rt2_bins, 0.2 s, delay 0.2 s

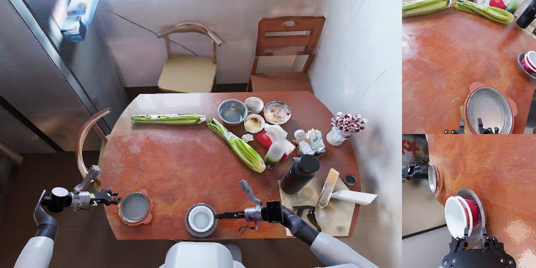R 276 -94 79, 9 80 -59, 6 -59 -80, 26. L 388 381 93, 23 -65 -73, -74 -60 30, 27. Camera 53 -20 1241, 49 -1 -87, -5 -100 -2

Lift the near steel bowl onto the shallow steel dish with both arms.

0 128 128 128 128 127 127 160 128 128 128 128 128 128 157
